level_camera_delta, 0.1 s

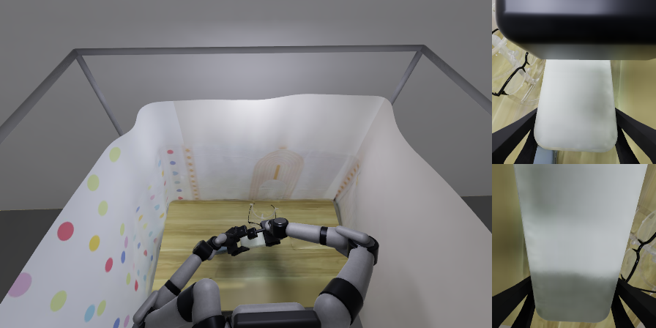R 113 1084 436, -5 100 -2, -21 1 98, 68. L 3 1085 417, 75 64 16, 22 -1 -98, 68. Camera 1277, 0 77 64, 100 -1 0

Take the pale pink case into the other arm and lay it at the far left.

R500500500500500500521 L500500500500500500459
